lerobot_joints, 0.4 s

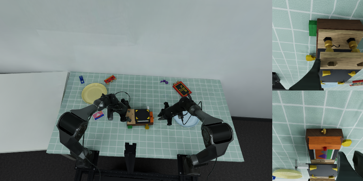R joints 14 93 -49 39 52 69, 247 -124 96, -6 49 -87, -99 -11 0, 16. L joints -26 94 -52 -37 42 -99, 256 74 98, 4 -47 -88, 99 11 -1, 79. Camera -141 30 1025, 53 1 -85, 6 -100 3
{"right_j1.pos": 14.3, "right_j2.pos": 92.8, "right_j3.pos": -48.6, "right_j4.pos": 39.5, "right_j5.pos": 51.7, "right_j6.pos": 68.9, "right_grip.pos": 16, "left_j1.pos": -25.9, "left_j2.pos": 93.6, "left_j3.pos": -52.2, "left_j4.pos": -37.4, "left_j5.pos": 42.5, "left_j6.pos": -99.2, "left_grip.pos": 80}

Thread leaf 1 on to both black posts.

{"right_j1.pos": 14.3, "right_j2.pos": 92.8, "right_j3.pos": -48.6, "right_j4.pos": 39.5, "right_j5.pos": 51.7, "right_j6.pos": 68.9, "right_grip.pos": 16, "left_j1.pos": -26.3, "left_j2.pos": 93.7, "left_j3.pos": -52.1, "left_j4.pos": -38.8, "left_j5.pos": 41.9, "left_j6.pos": -97.9, "left_grip.pos": 69}
